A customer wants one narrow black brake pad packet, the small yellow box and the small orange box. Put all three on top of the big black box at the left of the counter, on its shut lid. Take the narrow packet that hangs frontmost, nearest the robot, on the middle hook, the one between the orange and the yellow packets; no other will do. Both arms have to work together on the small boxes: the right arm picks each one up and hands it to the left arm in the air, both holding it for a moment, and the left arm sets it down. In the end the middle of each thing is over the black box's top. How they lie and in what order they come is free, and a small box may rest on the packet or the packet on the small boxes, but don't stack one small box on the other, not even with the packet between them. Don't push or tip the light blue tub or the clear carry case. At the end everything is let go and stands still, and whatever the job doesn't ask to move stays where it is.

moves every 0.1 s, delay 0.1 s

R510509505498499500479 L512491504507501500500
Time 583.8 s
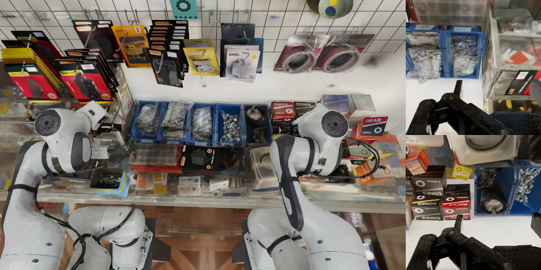C560 R585702368501589546400501500088e565654221 L405699371501588548400502499088e413658220

R520518510495498499479 L525482507513502499500
R534529517493496499483 L539476508519503498500
R538531520492495499493 L542473510522503498500
R541534520491495500500 L544471512523503499500
R541534521491496499500 L545472512523503499500
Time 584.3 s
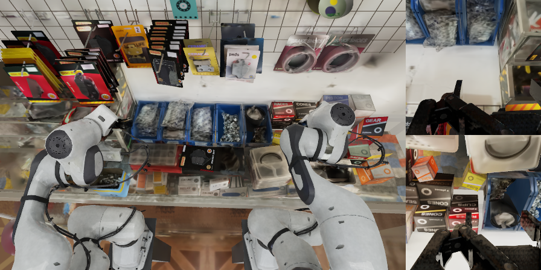C560 R598715374500593535400502494067e569642236 L421687375506570572400503505088e410667213

R541534522491495499500 L545471513523504498500
R540534521491495499500 L545471512523504498500
R540534521491495499500 L544470512523503498500
R540533522492495499500 L544470514523503498500
R540534522492495499500 L543472517520503499500
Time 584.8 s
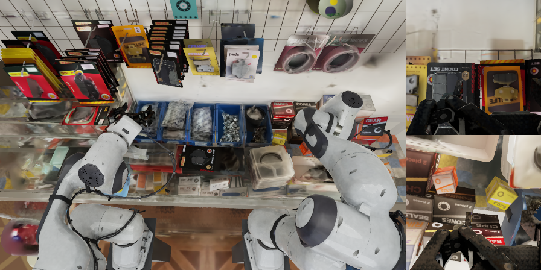C560 R619734384499598519401502485067e577630268 L444670381513533593401503513088e411667214

R541534522491495500500 L542474519518502499500
R538533521491496500500 L536476518514501499500
R536531520492496500500 L529482517510500499500
R529525516494496499500 L515491508505500499500
R525520513495497500500 L506497502
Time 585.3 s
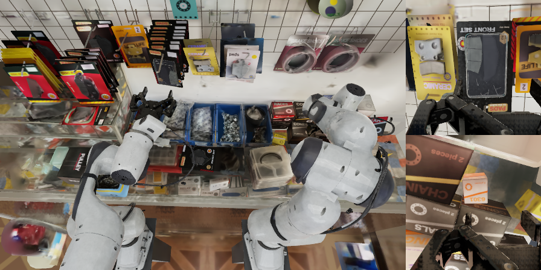C560 R639752394500600503403501476067e581632301 L463658389517508598402500517088e429653225

R512509507497498500500 L498501498
R504501502
R498497499
hold
hold
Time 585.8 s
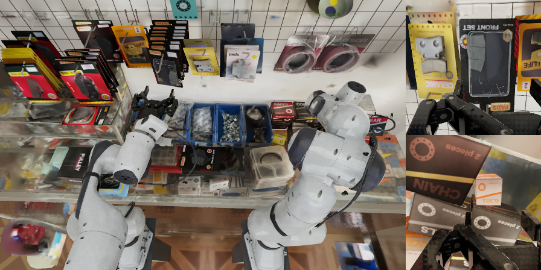C560 R644755396500600500404500474067e582635310 L463658389517507598401500517088e430653226

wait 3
R498513501497501496500 L503502513
R495526502494501492500 L505504526500499500500
R493535505493500491500 L506504536
R494533504494500492500 L506502535
R501525500497501495500 L507502529
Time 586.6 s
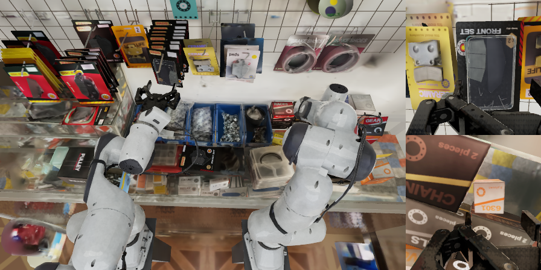C560 R642765397509599493404507474067e581638316 L464660398516507598401500516088e436646235

R502522499499501497500 L506501528
R502518498 L504501525
R502516499 L504500521
R500508501 L503500511
R499502501 L502500504
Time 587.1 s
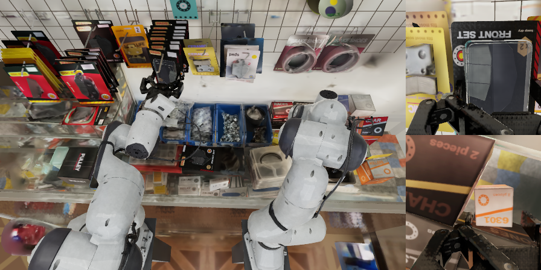C560 R643776396514598489404511475067e580642324 L467661411516507598401500516088e442638251

R499498501
hold
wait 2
R498503500
R498506499
R498508499
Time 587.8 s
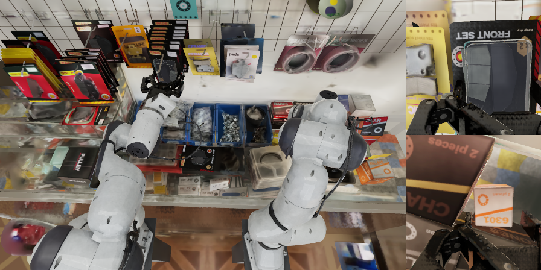C560 R643777396514598489404511475067e580642324 L467661411516507598401500516088e442638252

R500508500
R501508500
R502506500
R502506500
R501506500
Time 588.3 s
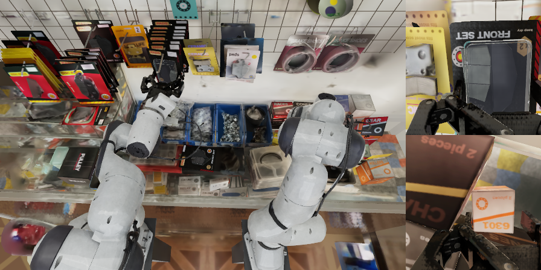C560 R642780396514598489404511475067e581643326 L467661411516507598401500516088e442638252

R500506500
R501506500
R501506500
R501505500
R500503501
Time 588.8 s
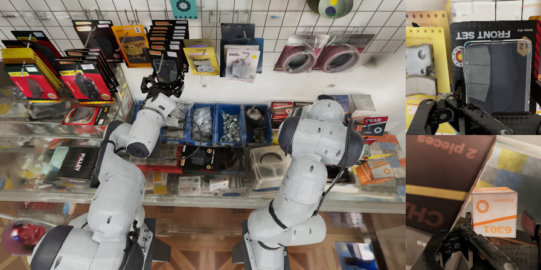C560 R643783395514598489404511475067e581644327 L467661411516507598401500516088e442638252

hold
hold
hold
hold
R500500500500499500460 L500499500500499500460
R500501500500499500460 L500499500500499500460
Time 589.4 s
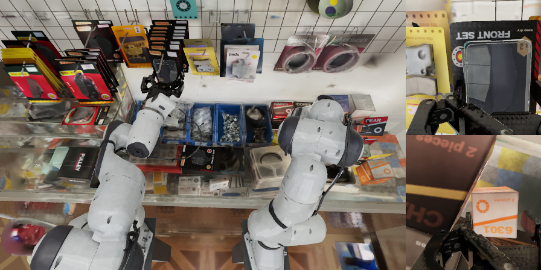C560 R643783396514598489404511475065e581645327 L467661411516507598401500516087e442638252

R500501500500500500460 L500500500500499500460
R500501499499500500460 L500500500500500500460
R500502499499500500460 L499500500500500500460
R500501499499500500460 L499500500500500500460
R500501499500500500460
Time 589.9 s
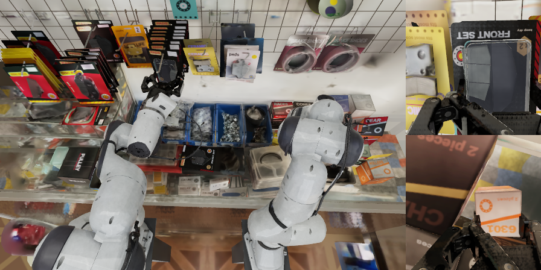C560 R643783396514598489404511474048e581644327 L467661412516507599401500516081e443639251

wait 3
R498488498 L500498485
R497474497 L499497471
R495451497 L498496460
R494439496 L498496461
R493437495500498501490 L498495466
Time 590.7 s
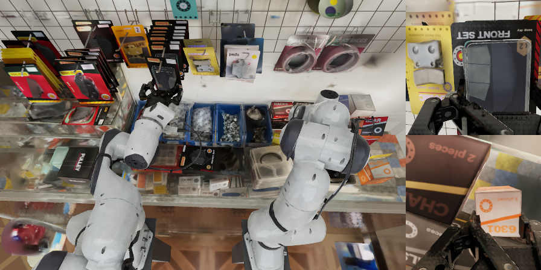C560 R641770395513599490404510474048e580639319 L467659400516507598401500516081e439645239

R494439495501496502490 L497494467
R489440494502493504490 L498489473
R484441493503492505490 L499485478
R464457490504489507490 L498482481
R451473488505485508490 L497482479
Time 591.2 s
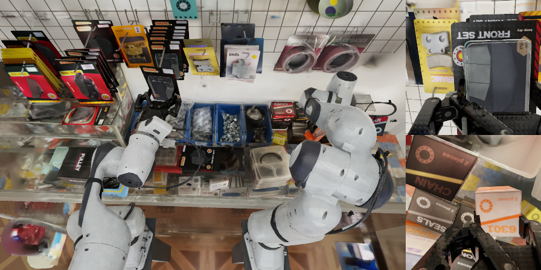C560 R634740392507600495407505464048e580631296 L466654386516507598401500516081e430659220

R440490486506484509490 L489491472498499501490
R442493486506485509490 L481501468496499501490
R442494486506485509490 L465519473489496500490
R441493487506484509490 L456533482482495500490
R441493488506484510490 L450536488480493502490
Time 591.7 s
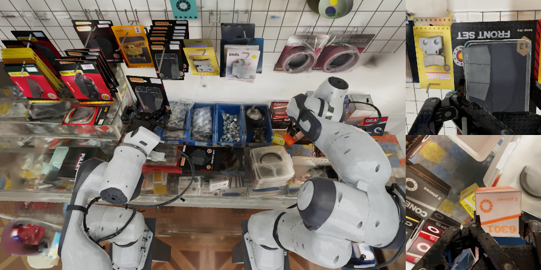C560 R604735385491600503422495438048e580629274 L455657373512519598401502512081e417677208

R441494487506485510490 L453533487482494501490
R441494487506485510490 L452535486482494501490
R440493487507485509490 L450534487481494502490
R441493487507485510490 L450533488481495502490
R441493487506484510490 L450531489481495501490
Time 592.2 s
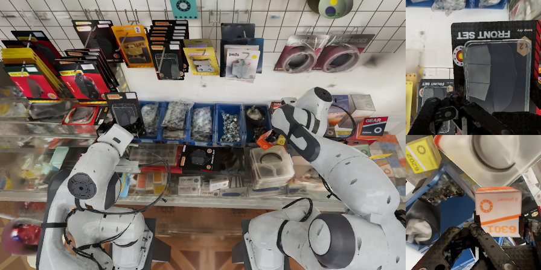C560 R572732378473596508444491418047e584632259 L430677367501552585400502501081e413690204

R440493487506484510490 L450532490482497501490
R440493489506485510490 L449531491481498501490
R440493488506485510490 L448530492481499501490
R441493487506485510490 L448529492481500501490
R440493489506487509490 L448529493481501501490
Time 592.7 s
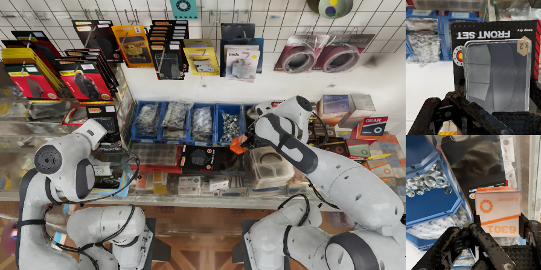C560 R540730371454589506472493404047e592635255 L404696361497579561400499497081e419679208

R440495490505488509490 L448530494481502500490
R439498494504490507490 L447529495481502500490
R439499497503491506490 L447528495481503500490
R438501500503494504490 L448528495481503500490
R438501501502496504490 L447528495481502500490
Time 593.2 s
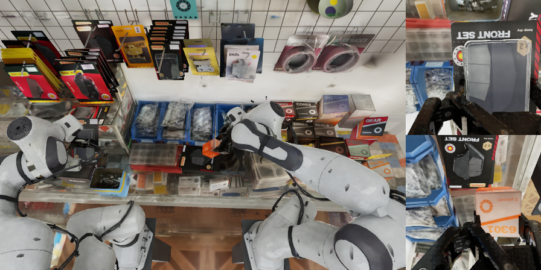C560 R509730367443582502493498400047e594634265 L377714358499596529400498502081e417653225

R442501502502497503490 L448528496480502501490
R445501503501497503490 L448528496480503501490
R456500504501498502490 L451531498483503500490
R465500503 L452535499485502500490
R483498502 L460542503490501500490
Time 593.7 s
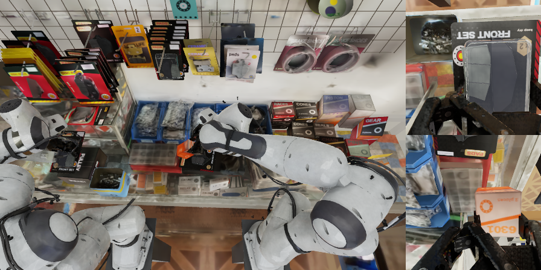C560 R482732367441581501498499400047e583629280 L350732355499600495400499507081e409633257

R494495501 L466546507493501500490
R501495501 L475551510
R501496501 L478552511
R500497500 L485545510
R500497500 L491537507
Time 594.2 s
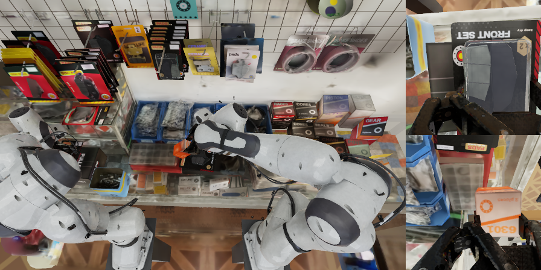C560 R479732367441580501498500400047e580629282 L335758357499599485400500509081e403630289

R499497500 L497523505
L498518502
L500509501
L500502501
L500498501
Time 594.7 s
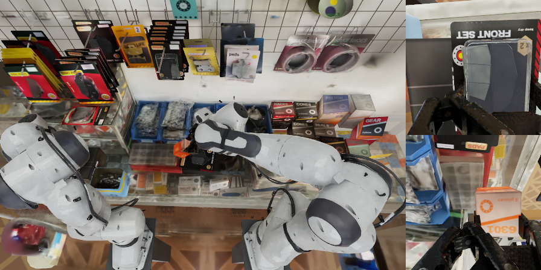C560 R479732367440580501498500400047e581629282 L334769358499599486400500509081e403632302

hold
hold
hold
L501498501500500500514
L501498500500500500507
L500483499500500500507
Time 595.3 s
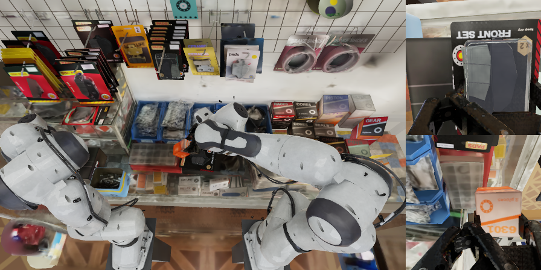C560 R479732367440580501498500400047e581629282 L334769359499599486400500509083e403632300

L500468498
L507451496501502498500
L515447494501504497500
L536459497503508493500
L552472500505512489500
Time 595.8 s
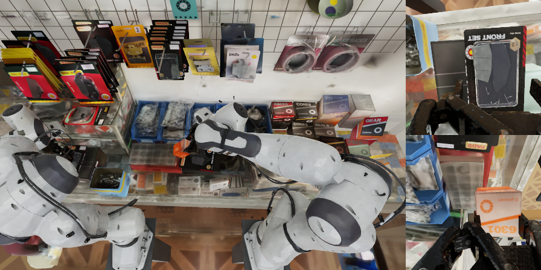C560 R479732367440580501498500400047e581629282 L337751358501599488401503512088e403630284

L561484501507514487500
L559484500507515487500
L560483500507515487500
L560483501507515487500
L560485502508515487500
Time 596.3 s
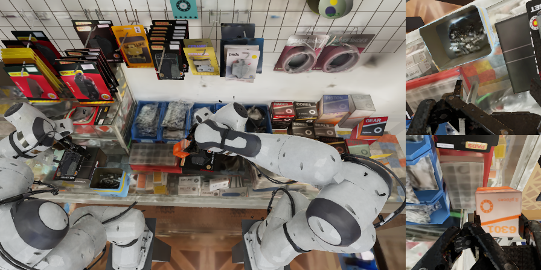C560 R479732367440580501498500400047e581629282 L369737358524597497412523541088e403634258

L560485502508515487500
L560488503509516486500
L560489504510516486500
L557492505511516486500
L555493505512516486500
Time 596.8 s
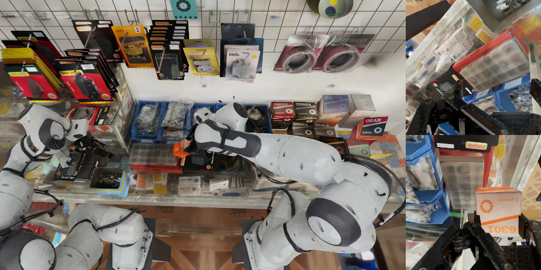C560 R479732367440580501498500400047e581629282 L401730359547588502436532570088e396641245

L553495507513515486500
L552497507513514486500
L549499507513514487500
L547501508513515487500
L546501509514514487500
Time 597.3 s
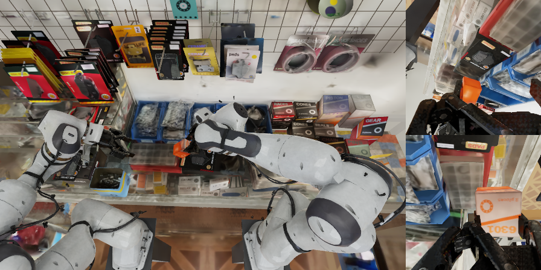C560 R479732367440580501498500400047e581629282 L428727362568573505468525591088e384647244

L546501509514514486500
L548502508514514486500
L550504509513514487500
L555513508510510490500
L557521505506507493500
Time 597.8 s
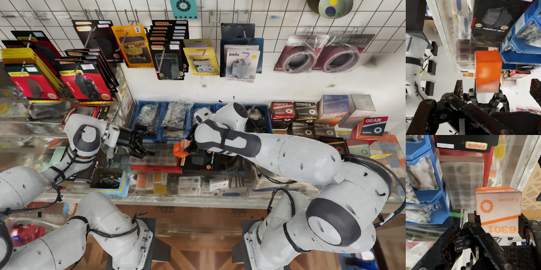C560 R479732367440580501498500400047e581629282 L453728366584554500497504600088e368651258

L550527502503503497500
L541525502
L529519502
L523515500e503496530
L511508501e504496516
